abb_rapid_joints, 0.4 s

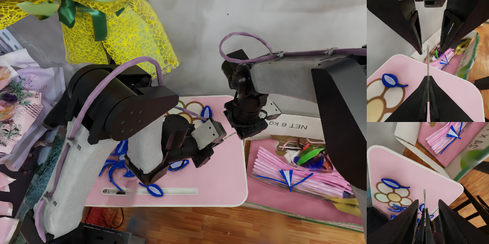R joints 32 136 89 -44 -5 86, 343 -40 409, -7 6 -100, -80 -60 2, 36. L joints -32 143 35 76 20 12, 314 13 387, 49 -70 -51, -82 -57 1, 2. Camera 61 -2 1030, 41 17 -89, 19 -98 -10
T_ROB_R: MoveAbsJ [32.4,136.4,88.9,-44.1,-5.3,85.5], vmax, fine, tool0;
T_ROB_R: g_MoveTo 36.3;
T_ROB_L: MoveAbsJ [-31.5,143.5,34.6,75.6,20.0,12.4], vmax, fine, tool0;
T_ROB_L: g_MoveTo 1.9;

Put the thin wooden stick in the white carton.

T_ROB_R: MoveAbsJ [32.5,138.9,90.0,-41.9,-5.2,87.1], vmax, fine, tool0;
T_ROB_R: g_MoveTo 36.1;
T_ROB_L: MoveAbsJ [-31.2,143.5,34.6,75.2,20.7,12.5], vmax, fine, tool0;
T_ROB_L: g_MoveTo 0.0;
